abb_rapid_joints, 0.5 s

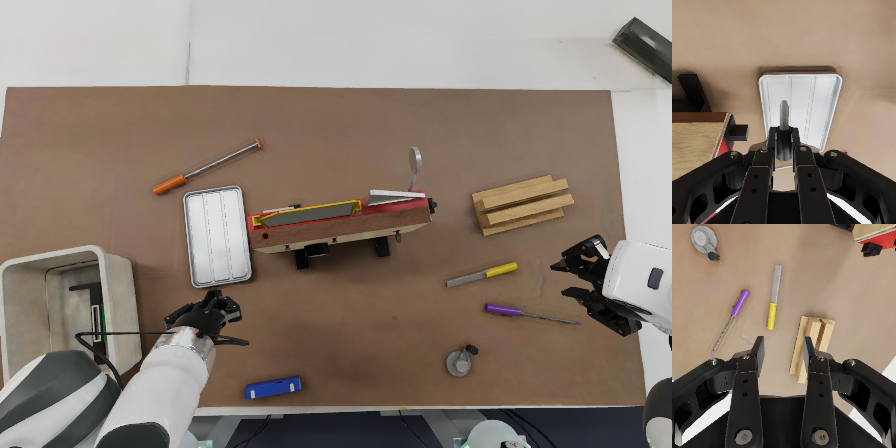R joints 15 -27 -9 -125 -2 105 -104, 438 -356 334, 8 3 -100, 91 39 9, 39. L joints -46 -32 14 -155 35 139 119, 403 236 176, 40 6 -91, -14 99 0, 16. Camera 451 16 885, 13 -3 -99, -1 -100 3
T_ROB_R: MoveAbsJ [15.1,-27.1,-8.8,-125.3,-2.2,104.7,-103.9], vmax, fine, tool0;
T_ROB_R: g_MoveTo 39.2;
T_ROB_L: MoveAbsJ [-46.5,-32.4,14.5,-155.5,35.3,139.3,118.7], vmax, fine, tool0;
T_ROB_L: g_MoveTo 15.8;

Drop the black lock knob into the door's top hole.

T_ROB_R: g_MoveTo 39.7;
T_ROB_L: MoveAbsJ [-26.2,-26.9,-21.3,-149.3,93.8,136.9,55.7], vmax, fine, tool0;
T_ROB_L: g_MoveTo 0.4;
